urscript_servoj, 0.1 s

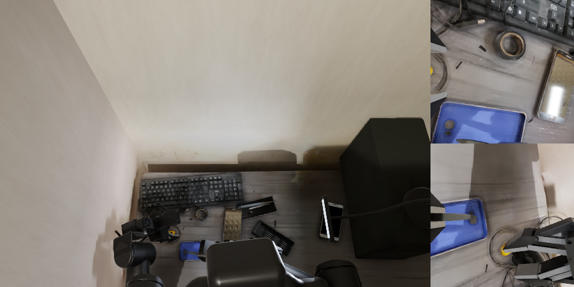R joints 1 -24 60 -128 9 59 21, 186 103 48, 17 66 -73, 97 -25 0, 9. L joints 20 16 5 -122 -46 16 -90, 283 211 53, 9 -48 -87, -98 -19 0, 43. Camera 8 44 1336, 44 -2 -90, -7 -100 -2
servoj([0.0187, -0.4148, 1.0512, -2.2372, 0.1489, 1.0340, 0.3710]) # right
rq_move(232) # right
servoj([0.3453, 0.2779, 0.0953, -2.1216, -0.7950, 0.2847, -1.5632]) # left
rq_move(152) # left

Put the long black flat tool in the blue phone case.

servoj([0.0120, -0.4074, 1.0554, -2.2196, 0.1498, 1.0264, 0.3697]) # right
rq_move(255) # right
rq_move(150) # left
